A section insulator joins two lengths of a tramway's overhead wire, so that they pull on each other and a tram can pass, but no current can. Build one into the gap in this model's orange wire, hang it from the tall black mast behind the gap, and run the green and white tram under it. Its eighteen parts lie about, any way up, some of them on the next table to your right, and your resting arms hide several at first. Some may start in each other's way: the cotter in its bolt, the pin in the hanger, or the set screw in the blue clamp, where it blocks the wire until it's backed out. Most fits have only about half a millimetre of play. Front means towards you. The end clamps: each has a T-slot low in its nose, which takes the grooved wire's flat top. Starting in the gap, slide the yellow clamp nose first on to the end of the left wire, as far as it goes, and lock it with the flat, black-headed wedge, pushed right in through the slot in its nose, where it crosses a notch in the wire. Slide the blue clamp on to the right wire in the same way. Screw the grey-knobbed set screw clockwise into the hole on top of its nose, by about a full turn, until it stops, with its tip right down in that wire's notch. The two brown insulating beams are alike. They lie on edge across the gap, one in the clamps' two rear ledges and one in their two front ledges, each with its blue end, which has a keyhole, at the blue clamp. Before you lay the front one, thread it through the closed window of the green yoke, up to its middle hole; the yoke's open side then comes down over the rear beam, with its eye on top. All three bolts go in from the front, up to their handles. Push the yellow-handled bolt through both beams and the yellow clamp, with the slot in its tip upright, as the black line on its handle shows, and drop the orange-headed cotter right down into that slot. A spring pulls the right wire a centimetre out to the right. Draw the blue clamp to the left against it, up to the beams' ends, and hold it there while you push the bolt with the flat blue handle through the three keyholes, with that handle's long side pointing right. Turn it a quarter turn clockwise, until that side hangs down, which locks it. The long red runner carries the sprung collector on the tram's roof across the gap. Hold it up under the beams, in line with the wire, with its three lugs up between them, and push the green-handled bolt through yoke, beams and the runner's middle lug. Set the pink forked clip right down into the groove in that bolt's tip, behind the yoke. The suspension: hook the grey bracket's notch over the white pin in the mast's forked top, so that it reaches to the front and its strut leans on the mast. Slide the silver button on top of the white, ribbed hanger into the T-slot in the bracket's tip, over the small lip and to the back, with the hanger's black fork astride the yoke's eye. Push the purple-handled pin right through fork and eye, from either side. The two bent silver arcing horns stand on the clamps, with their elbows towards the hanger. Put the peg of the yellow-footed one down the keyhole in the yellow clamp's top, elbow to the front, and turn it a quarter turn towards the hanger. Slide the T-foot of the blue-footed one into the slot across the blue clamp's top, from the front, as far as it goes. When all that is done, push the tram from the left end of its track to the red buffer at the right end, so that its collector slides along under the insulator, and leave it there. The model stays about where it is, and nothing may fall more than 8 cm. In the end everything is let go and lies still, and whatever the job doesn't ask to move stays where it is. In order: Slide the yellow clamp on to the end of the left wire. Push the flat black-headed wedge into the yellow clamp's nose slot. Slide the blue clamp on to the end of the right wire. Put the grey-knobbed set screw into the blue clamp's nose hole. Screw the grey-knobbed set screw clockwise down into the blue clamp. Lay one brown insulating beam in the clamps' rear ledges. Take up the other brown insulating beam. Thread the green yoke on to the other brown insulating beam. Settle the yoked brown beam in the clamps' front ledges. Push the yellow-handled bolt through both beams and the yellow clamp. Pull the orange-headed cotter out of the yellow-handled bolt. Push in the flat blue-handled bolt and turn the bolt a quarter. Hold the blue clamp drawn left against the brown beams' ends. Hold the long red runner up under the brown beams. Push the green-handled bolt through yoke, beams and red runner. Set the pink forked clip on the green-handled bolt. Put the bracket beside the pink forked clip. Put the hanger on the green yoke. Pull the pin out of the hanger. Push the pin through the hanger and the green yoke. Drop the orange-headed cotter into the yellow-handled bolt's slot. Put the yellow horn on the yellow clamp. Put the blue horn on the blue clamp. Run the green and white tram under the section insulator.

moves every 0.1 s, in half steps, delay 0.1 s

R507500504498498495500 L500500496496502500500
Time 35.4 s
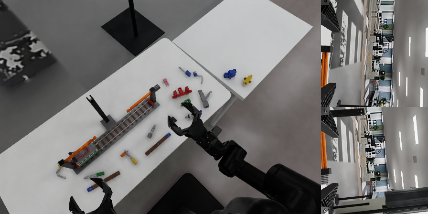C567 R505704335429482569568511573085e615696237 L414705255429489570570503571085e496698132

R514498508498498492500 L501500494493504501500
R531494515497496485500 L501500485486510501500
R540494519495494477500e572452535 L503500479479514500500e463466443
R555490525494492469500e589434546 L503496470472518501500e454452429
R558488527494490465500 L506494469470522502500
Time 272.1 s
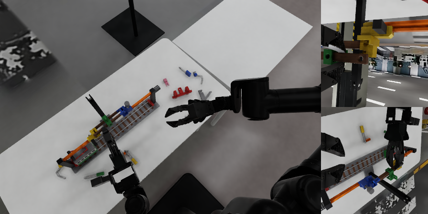C567 R501698317424565501478474594016e630633299 L431716312453500588499400500018e467701172

R538508523476530510500
R524506515485518506500
R523508513489514503500
R523504513487518507500
R525508516487520507500
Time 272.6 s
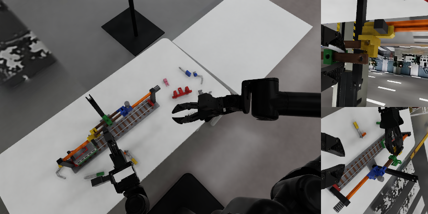C567 R508699322420560506499488599016e637633293 L431716313454500589499400500018e467701172

R514506508492510502500 Le486494501
R512506507493508501500 Le486494501
R512504507492510502500
R515504510492512502500
R513504509494510503500
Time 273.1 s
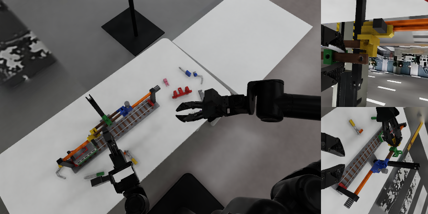C567 R512700324419558510510496599016e640632289 L431716313453500589499400500018e465700173

R513504509494510503500
R514504508492510502500
R509504505495506502500
R504504502
R502504501
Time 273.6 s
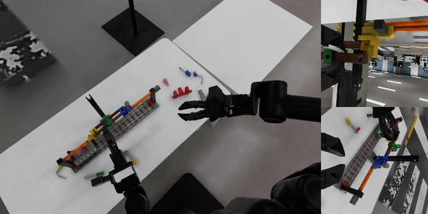C567 R514700325419557513516501599016e641632287 L431716313453501589499400500018e465700173

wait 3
L498502499
L497504501502502501490
L497508501
L497512501
L497512501
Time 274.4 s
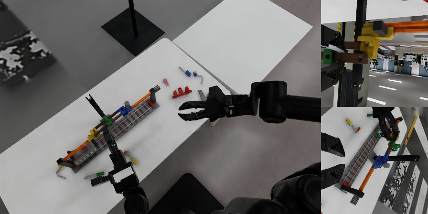C567 R514700325419557513516501599016e641632287 L431717313454500589499400499018e465700173

L497512501
L499510502
L499512502
L500510500
L502508501e492496502
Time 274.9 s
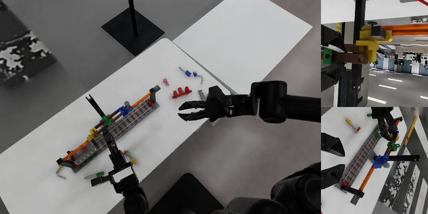C567 R514700325419557513516501599016e641632287 L431718313454498589500400498018e465700173

L502508501e493496501
L503508499
L501508498
L501508498
L501508498
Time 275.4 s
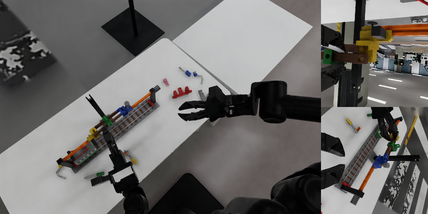C567 R514700325419557513516501599016e641632287 L431719313454499589500400498018e464699173

L501506498
L501506498
L501506498
L501506498
L500504500
L500504500
L500504500
L500504500
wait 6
L500500500498502499490
L500500500494504499490
L500502500492504498490
L502506501495502497490
L502512501
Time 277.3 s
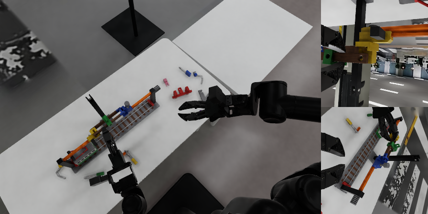C567 R514700325419557513516501599016e641632287 L430719313456502590499400502018e463699173

L503518499
L503522499
L503524499
L499524497
L497524496
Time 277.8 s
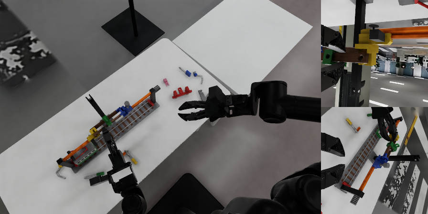C567 R514700325419557513516501599016e641632287 L430720313456501590500400501018e463699173

L497524494
L495522493495500497490
L495522493495500497490
L495522493495500497490
L495522493495500497490
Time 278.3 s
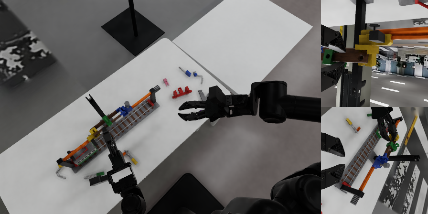C567 R514700325419557513516501599016e641632287 L430720313457501590500400501018e463699173

L495520493
L494520494
L494520494
L494520494
L494520494
L494520494
L494520494
L494520494
L494520494
L494520494
L499510497495498497490
L504500500493498496490
L504502502492500498490
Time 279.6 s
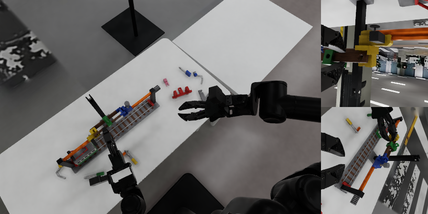C567 R514700325419557513516501599016e641632287 L430721313457502590499400502018e462699173

L504504502
L504506502
L504506500
L504506500
L505508498
L504508497
L501510498
L501510498
L500510500
L502512501
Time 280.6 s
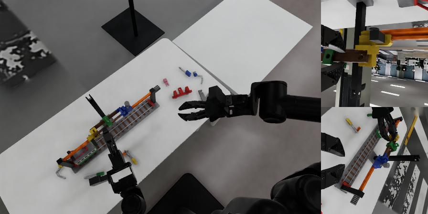C567 R514700325419557513516501599016e641632287 L430721313456504590499400504018e462698173

L504512502
L502512501
L503512499
L503512499
L503512499
L503512499
L503512499e492496502
L503512499e494496503
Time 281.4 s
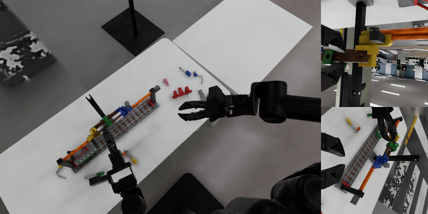C567 R514700325419557513516501599016e641632287 L430721313456504590499400504018e462698173

L503510499
L503510499
L503510499
L503510499
L503510499
L503510499
L503510499
L503510499
L503510499
L503510499
L504506502
L503502504
L503504504
L503504504
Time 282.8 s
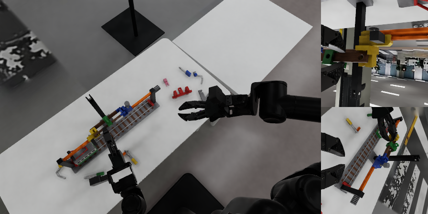C567 R514700325419557513516501599016e641632287 L430721313456504590499400504018e461698173

L504506505
L505506503
L504508500
L504508500
L503508499
L503510499
L502510501
L501510503
L503512504
L503512504
L503512504
L504512502
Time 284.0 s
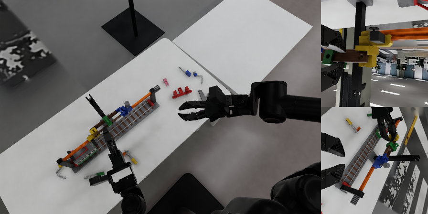C567 R514700325419557513516501599016e641632287 L430721313456503590500400504018e461698173

L504512502
L502512501
L502512501
L502512501
L502512501
L502512501
L502512501
L502512501
L502512501
L502512501
L502512501
L502512501
L502512501
L502512501
L502512501
L504506502
L503502504
L503504504
L502504505
L504506505
L505508503
L505508503
L504510500
L503510499
L500510500
L499510502
L498512504
L500512504
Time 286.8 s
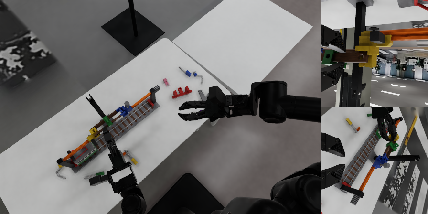C567 R514700325419557513516501599016e641632287 L431721313456504590500400504018e461698173

L502512505
L503512504
L500500500500500500490
L500500500
L495500509
L495500509
L495500504
L497498501
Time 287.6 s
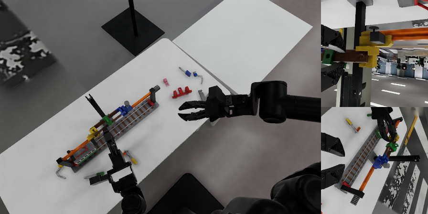C567 R514700325419557513516501599016e641632287 L430721314456503590500400503018e461698174

L498498499
L492496507
L491496509
L492496507
L493496505
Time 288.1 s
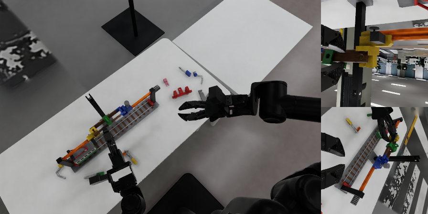C567 R514700325419557513516501599016e641632287 L430721314457503590500400503018e461698174

L494496503
L494496503
L493494505497500496490
L492492507496502495490
L493490508496502495490
L493488508497502496490
L494488506
